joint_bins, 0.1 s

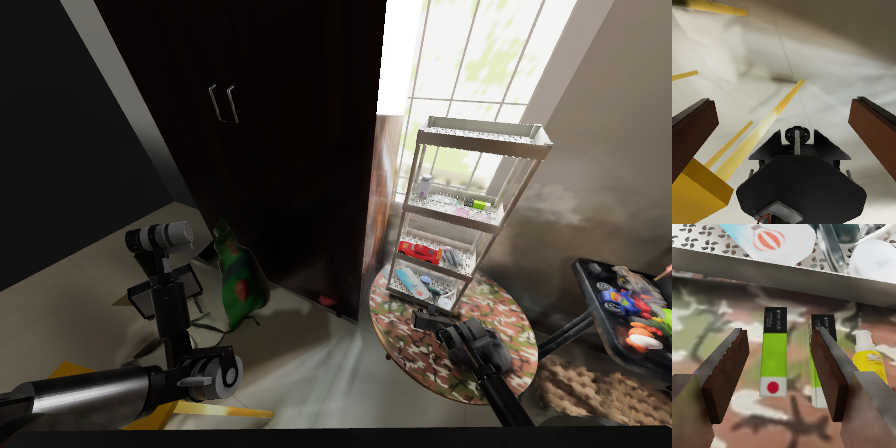R joints 105 -84 -104 -77 -14 52 35, 615 -370 74, 68 -17 -72, -26 -97 0, 36. L joints -117 -109 86 -114 33 143 -21, 474 470 335, -10 1 -99, 66 -75 -8, 74. Torso joints 440. Base. Camera 131 0 966, 78 1 -63, 0 -100 -2

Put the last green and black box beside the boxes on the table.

125 142 129 114 149 130 114 141 128 128 128 128 128 128 128 255 128 128 128 128
